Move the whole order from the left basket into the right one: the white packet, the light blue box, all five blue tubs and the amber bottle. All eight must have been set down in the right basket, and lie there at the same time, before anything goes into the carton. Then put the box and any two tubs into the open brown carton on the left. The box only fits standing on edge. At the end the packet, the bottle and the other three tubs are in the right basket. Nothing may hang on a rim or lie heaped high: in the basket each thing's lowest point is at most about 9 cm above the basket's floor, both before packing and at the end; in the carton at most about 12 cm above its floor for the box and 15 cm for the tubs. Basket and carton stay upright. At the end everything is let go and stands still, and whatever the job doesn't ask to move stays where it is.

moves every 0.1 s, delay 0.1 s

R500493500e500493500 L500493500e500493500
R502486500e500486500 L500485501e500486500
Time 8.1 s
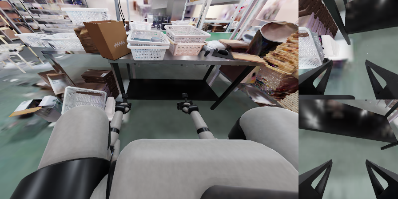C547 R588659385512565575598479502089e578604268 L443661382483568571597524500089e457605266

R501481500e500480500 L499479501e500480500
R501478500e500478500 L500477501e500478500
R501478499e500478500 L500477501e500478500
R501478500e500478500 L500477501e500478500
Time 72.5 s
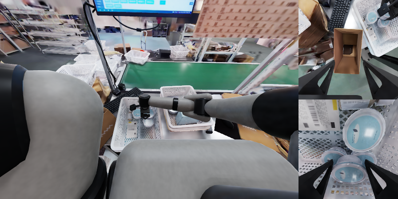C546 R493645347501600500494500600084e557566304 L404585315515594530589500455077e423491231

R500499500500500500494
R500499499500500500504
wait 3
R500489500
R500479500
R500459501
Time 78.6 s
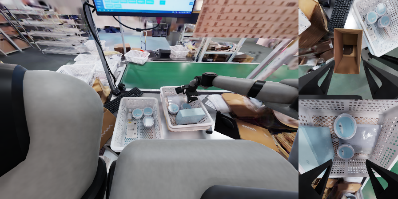C546 R571611364501600510490491599089e607535282 L404585315515594530589500455077e423491231

R459485478497491500500
R446496472496489500500
R438499471497487499500
R433499471497486500500
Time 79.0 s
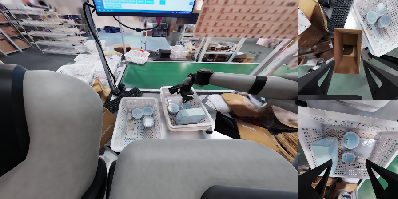C546 R551609355501600506477494597089e604532285 L404585315515594530589500455077e423491231

R434498472498486500500
R436499473498486499500
R435500471497486499500
R434499471498486500500
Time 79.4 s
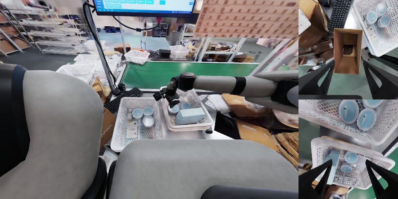C546 R526609344501600503459497591089e595535293 L404585315515594530589500455077e423491231

R434499470498486500500
R439505471498487499500
R443511474498488499500
R458526480498491499500
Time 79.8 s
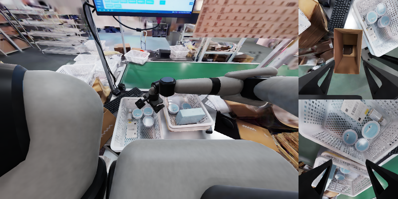C546 R500610334500600502443498582089e581540302 L404585315515594530589500455077e423491231

R468536485498493499500
R482551488498496499500
R488557493499497500500
R495553495
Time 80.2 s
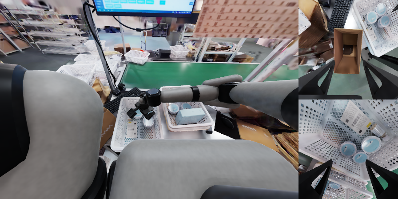C546 R492628331502600501438500579089e571549305 L404585315515594530589500455077e423491231

R498545496
R497531497
R497521497
R497510497
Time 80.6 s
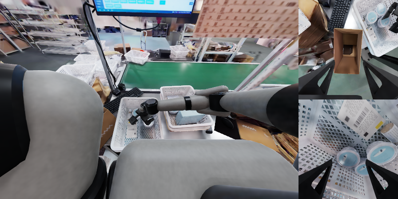C546 R492642331502600501438500579089e569557304 L404585315515594530589500455077e423491231

R499504497
R499502498
R499502498
R499502498
R499502498
hold
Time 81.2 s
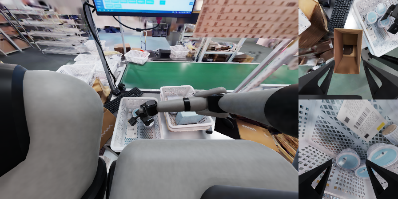C546 R492643330501600500438501578089e568558304 L404585315515594530589500455077e423491231

hold
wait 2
R501508499
R501517499499501501500
R503523498
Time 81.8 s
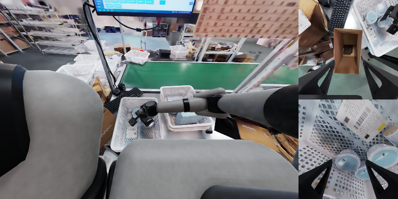C546 R492646330501600500438500578089e568560303 L404585315515594530589500455077e423491231

R504523500
R502518502
R501515501
R500507501
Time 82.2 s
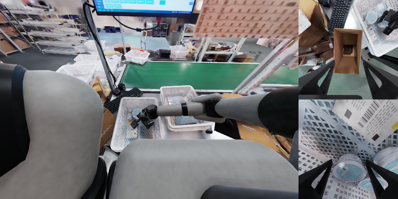C546 R493655330501600500438501579089e567564302 L404585315515594530589500455077e423491231

hold
R499497501
R499497502
R499497502
R499498501
R500498500
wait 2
R500499501500500500494
R500499500500500500494
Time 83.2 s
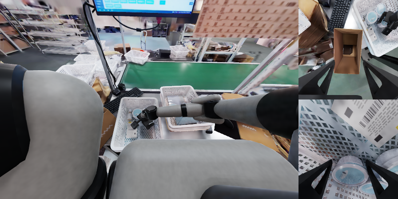C546 R493656330501600499438501579087e567565301 L404585315515594530589500455077e423491231

R500499500500500500488
R500499500500500500488
R500499500500500500494
R500499500500500500494
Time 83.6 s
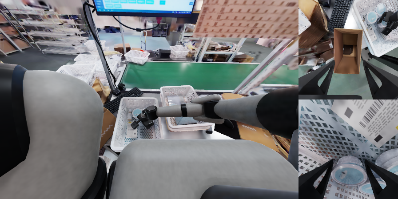C546 R493656330501600499438501579084e567565302 L404585315515594530589500455077e423491231

R500499500500500500494
R500498500500500500504
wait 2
R500490500
R500480500
R500461500500500500504
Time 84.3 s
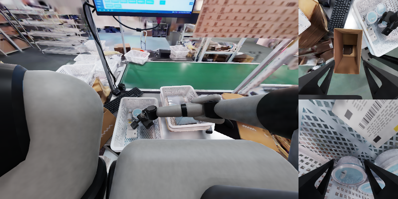C546 R492653330499600501437499578077e568563302 L404585315515594530589500455077e423491231

R503448501499500499504
R503437503
R500500500500500500504
R500500500500500500504
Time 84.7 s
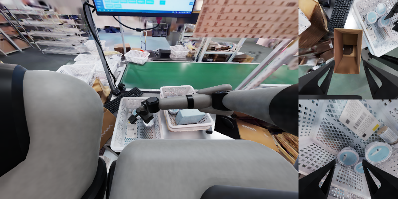C546 R491635333498600503437497578069e571555304 L404585315515594530589500455077e423491231

R504501489496500499504
R499485498499500500504
R499493505501501500504
R501499499500500499504
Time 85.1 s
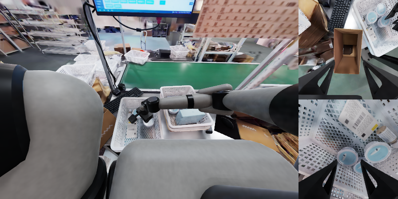C546 R492636331499600501437499578059e571555304 L404585315515594530589500455077e423491231

R501500498499500499504
R501500498499500499504
R501500498499500499504
R501500499499500500504
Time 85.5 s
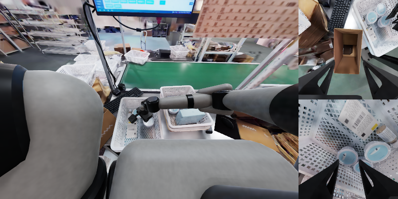C546 R492636331499600500437499578050e571555304 L404585315515594530589500455077e423491231

R501500499500500500504
R501500499500500500504
R500499499500500500504
R500500500500500500504
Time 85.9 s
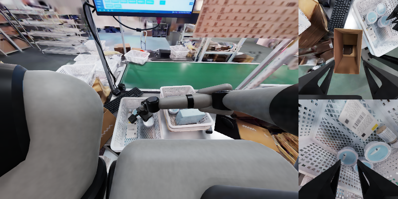C546 R492636331499600500437499578040e571555304 L404585315515594530589500455077e423491231

R500499499500500500504
R500499499500500500504
R500499500500500500504
R500499500500500500504
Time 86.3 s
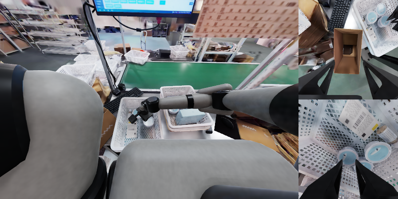C546 R492636331499600500437499578031e571555304 L404585315515594530589500455077e423491231

R500499500500500500504
R500499501500500500504
R500499500500500500504
R500499500500500500504
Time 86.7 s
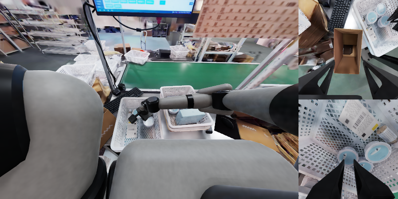C546 R492636331499600500437499578021e571555304 L404585315515594530589500455077e423491231

R500499500500500500504
R500499500500500500504
R500499500500500500504
R500499500500500500504
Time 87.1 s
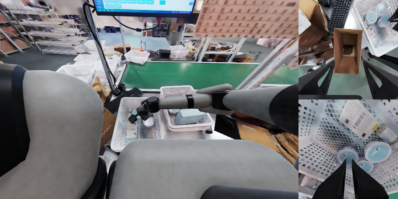C546 R492636331499600500437499578012e571555304 L404585315515594530589500455077e423491231

R500499500500500500504
R500499500500500500504
R500499500500500500504
R500499500500500500504
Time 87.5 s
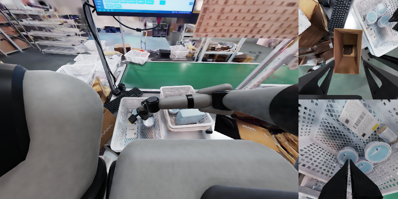C546 R492636331499600500437499578002e571555304 L404585315515594530589500455077e423491231

R500499500500500500504
R500499500500500500504
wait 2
R500507499500500500540
R501515497500501499540
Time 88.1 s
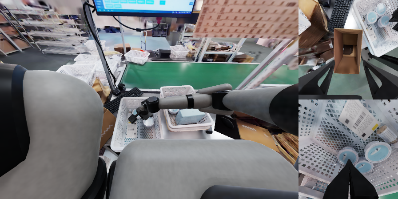C546 R492637330499600500437500578010e570555304 L404585315515594530589500455077e423491231

R502518496500501499540
R499515496500501500540
R497507501501500500540
R498502501501500500531
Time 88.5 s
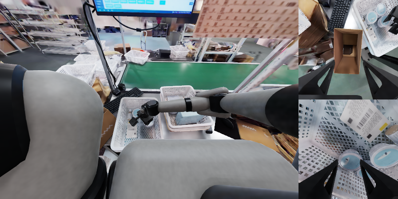C546 R493643329502600498438502579074e570558303 L404585315515594530589500455077e423491231

R498499501501500501515
R499499502501500501505
R499499502
R498498502
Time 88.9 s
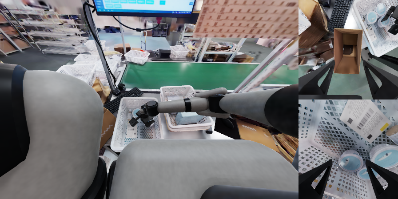C546 R493643329501600499438502579089e569558303 L404585315515594530589500455077e423491231

R498498501
hold
R499508502
R499517503
R501523503
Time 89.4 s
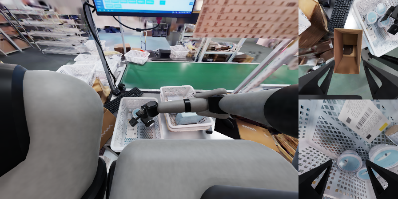C546 R493647330501600500439501579089e569560303 L404585315515594530589500455077e423491231

R501522503501499500500
R501519502
R501516500
R500509499
